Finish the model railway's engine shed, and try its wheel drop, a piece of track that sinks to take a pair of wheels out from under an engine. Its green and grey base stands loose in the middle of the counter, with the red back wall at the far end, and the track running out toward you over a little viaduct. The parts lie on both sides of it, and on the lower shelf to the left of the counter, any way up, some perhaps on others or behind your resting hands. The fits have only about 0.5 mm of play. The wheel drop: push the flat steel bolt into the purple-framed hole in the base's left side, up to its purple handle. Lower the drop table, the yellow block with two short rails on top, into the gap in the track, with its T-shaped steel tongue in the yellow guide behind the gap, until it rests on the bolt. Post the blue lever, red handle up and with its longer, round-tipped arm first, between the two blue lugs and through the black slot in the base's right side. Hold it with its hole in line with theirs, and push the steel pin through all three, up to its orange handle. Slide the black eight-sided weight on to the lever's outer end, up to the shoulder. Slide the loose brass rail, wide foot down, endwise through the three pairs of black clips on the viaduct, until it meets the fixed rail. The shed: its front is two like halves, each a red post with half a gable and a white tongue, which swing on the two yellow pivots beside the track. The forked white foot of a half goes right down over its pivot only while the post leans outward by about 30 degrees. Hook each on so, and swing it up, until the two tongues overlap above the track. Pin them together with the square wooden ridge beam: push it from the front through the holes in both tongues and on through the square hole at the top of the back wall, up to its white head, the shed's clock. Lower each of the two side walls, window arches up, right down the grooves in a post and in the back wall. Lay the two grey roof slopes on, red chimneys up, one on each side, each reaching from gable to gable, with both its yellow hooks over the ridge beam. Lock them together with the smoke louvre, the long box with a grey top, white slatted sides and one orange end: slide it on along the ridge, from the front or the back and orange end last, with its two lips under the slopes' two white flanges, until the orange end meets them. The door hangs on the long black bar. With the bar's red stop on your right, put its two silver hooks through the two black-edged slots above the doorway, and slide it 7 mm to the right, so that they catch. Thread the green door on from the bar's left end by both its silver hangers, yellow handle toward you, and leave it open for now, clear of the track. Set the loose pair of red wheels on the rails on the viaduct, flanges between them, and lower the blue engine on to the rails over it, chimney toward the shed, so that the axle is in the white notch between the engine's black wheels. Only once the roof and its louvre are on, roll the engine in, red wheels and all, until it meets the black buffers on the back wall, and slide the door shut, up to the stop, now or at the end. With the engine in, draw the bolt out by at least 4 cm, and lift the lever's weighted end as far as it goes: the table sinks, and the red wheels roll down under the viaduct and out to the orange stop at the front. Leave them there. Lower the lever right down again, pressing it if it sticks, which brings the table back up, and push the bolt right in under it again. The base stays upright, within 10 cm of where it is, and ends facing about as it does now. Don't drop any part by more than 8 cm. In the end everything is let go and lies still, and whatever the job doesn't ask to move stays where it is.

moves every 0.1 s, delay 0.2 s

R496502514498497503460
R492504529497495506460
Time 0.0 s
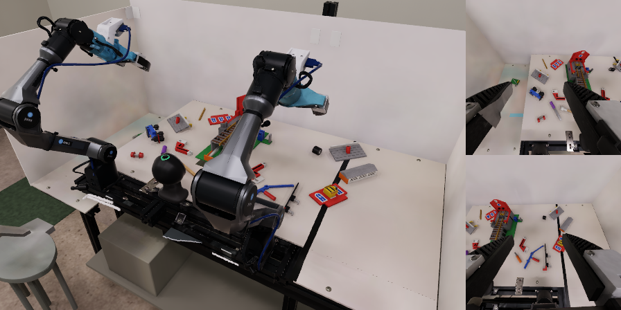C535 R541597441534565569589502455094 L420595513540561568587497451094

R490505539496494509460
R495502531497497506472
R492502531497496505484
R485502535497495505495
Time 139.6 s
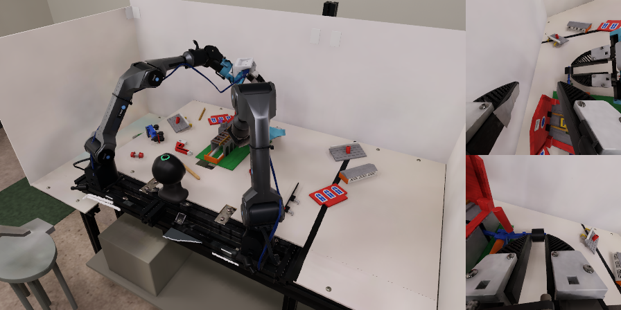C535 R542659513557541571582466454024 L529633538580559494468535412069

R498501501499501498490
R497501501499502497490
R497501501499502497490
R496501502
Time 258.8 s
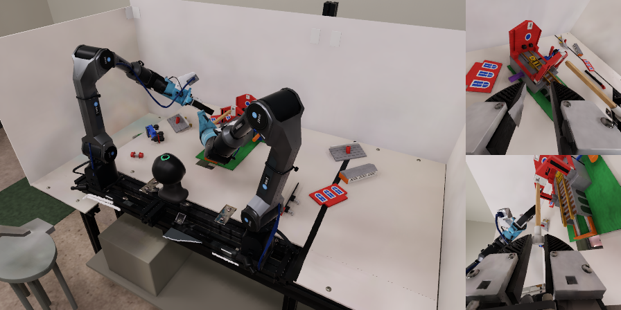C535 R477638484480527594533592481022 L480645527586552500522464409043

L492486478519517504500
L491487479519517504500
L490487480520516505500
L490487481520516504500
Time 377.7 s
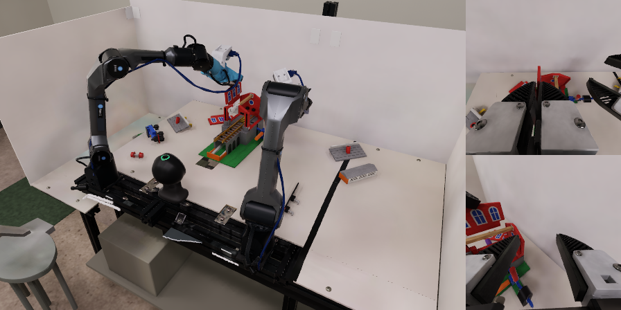C535 R541627536483524596594475523070 L501624544544561565585495447005

L504502502501501502496
L504502501
L503503501
L501506502
L501507502
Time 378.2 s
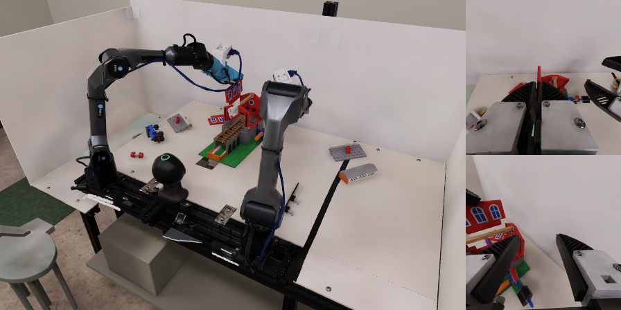C535 R541627536483524596594475523070 L502622544545561566584495446005

L500508501
L500508501
L500506501
L499504501
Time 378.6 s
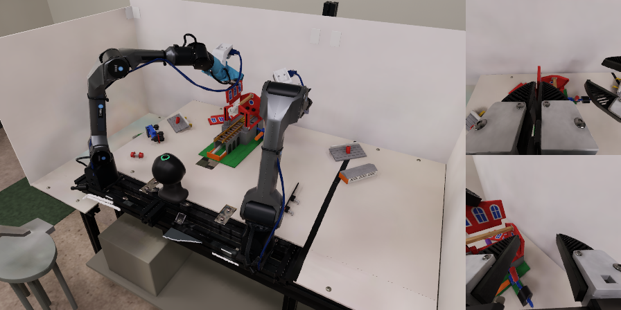C535 R541627536483524596594475523070 L502622544545561566584495446005

L499502501
hold
hold
hold
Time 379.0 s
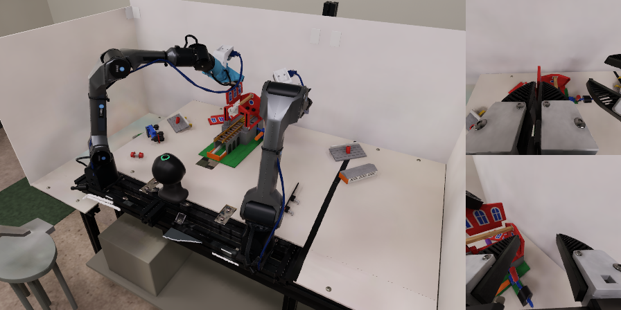C535 R541627536483524596594475523070 L502624545544562565584497446005

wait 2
L500502501
L499505502499499500496
L499505502
L500506501
L500505499
L501505498
L501505498
L501505498
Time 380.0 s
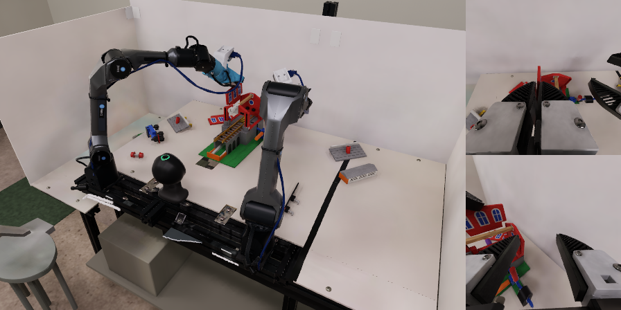C535 R541627536483524596594475523070 L502625545543562566585497447005

L502505498
L502505497
L502504497
L503503496
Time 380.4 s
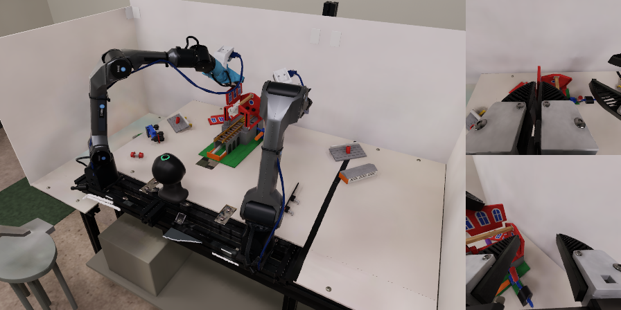C535 R541627536483524596594475523070 L502625545543562566585497447005

L503503496
L504503496
L503502496
L503502496
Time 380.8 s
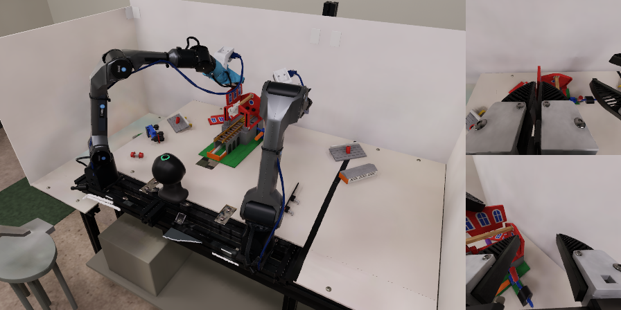C535 R541627536483524596594475523070 L502626545543562566585497447005

L501502496
L500503497
L500503498
L499503498
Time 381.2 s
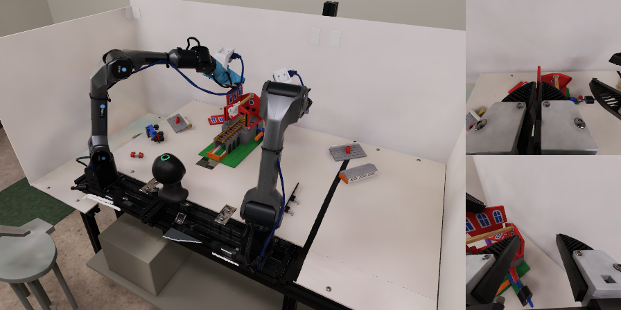C535 R541627536483524596594475523070 L502626545543562566585497447005

L499502497
L498502497
L499500498
L500498498
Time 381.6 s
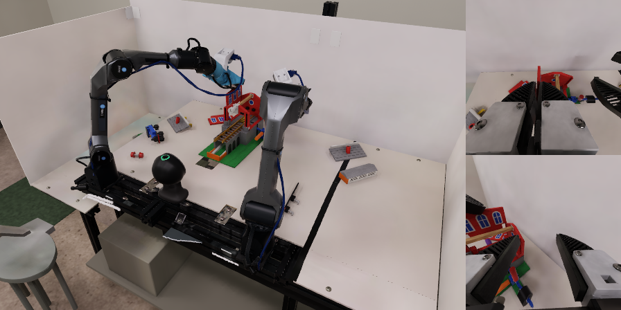C535 R541627536483524596594475523070 L502627545542563566585498448005

L500498498
L500498498
L500498498
L500498499
hold
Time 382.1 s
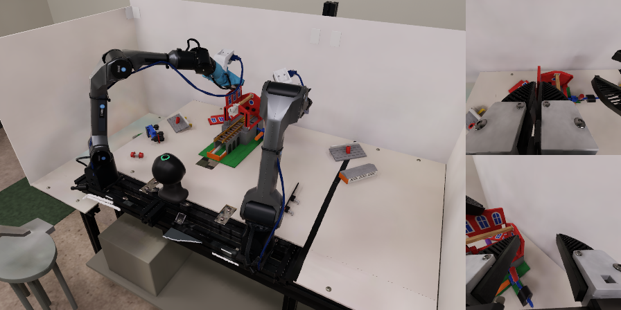C535 R541627536483524596594475523070 L502627545542563566585498447005

hold
hold
hold
hold
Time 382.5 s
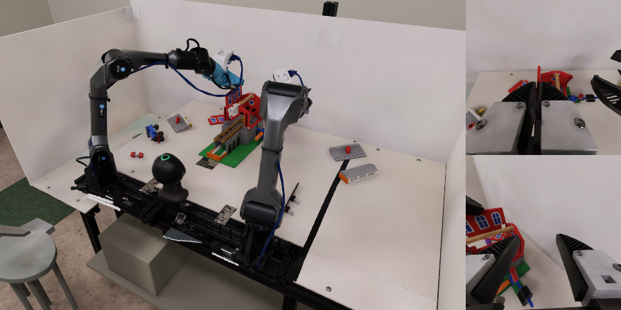C535 R541627536483524596594475523070 L502627544543562565585497447005

hold
L500498500
L499496500
L499494501
L499493501500500499496
L498492502
L498491502
L499492502
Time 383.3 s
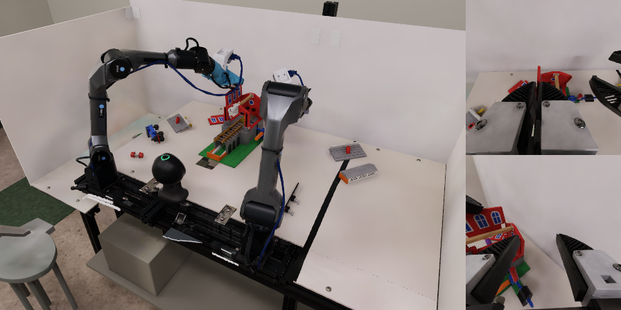C535 R541627536483524596594475523070 L502626544543562565585496447005

L499494501
L499496501
L499497501
L498497502
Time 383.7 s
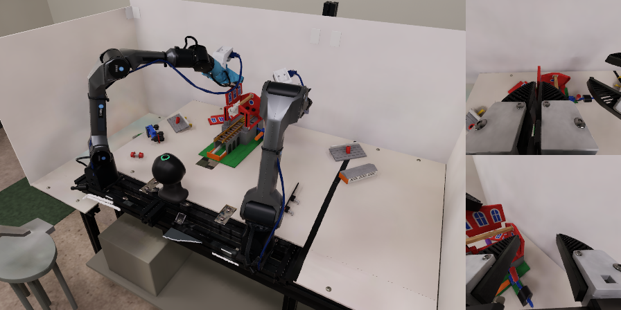C535 R541627536483524596594475523070 L502625544544562565584496446005

L498497502
L498499501
hold
hold
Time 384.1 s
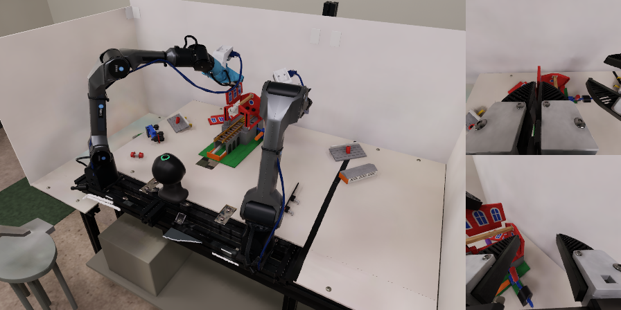C535 R541627536483524596594475523070 L502624544545561565584495447005

hold
hold
hold
L502499501
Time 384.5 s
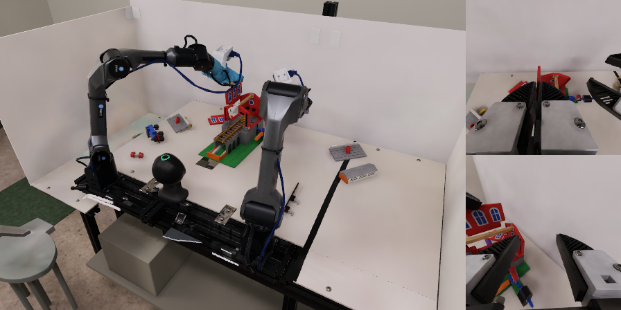C535 R541627536483524596594475523070 L501624544544562565585496447005

L503499502
L502500502
L501503501
L501505501
L501505500
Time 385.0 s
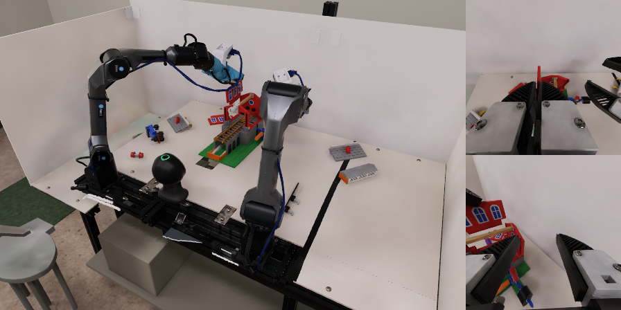C535 R541627536483524596594475523070 L502622545545561566585495447005

L501505500
L501505500
L501505500
L501504500
L501503500
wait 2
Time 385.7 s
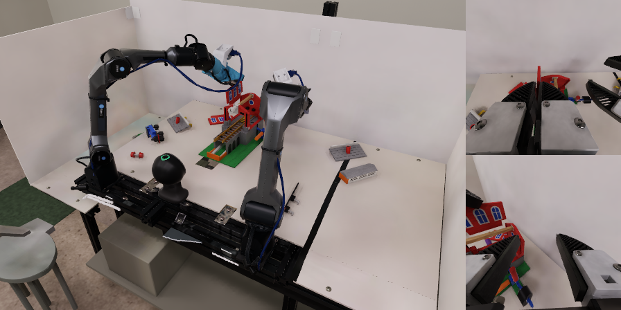C535 R541627536483524596594475523070 L502623545544562565585496447005

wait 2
L499502500
L498505500
L499506500
L500506499
L501504500
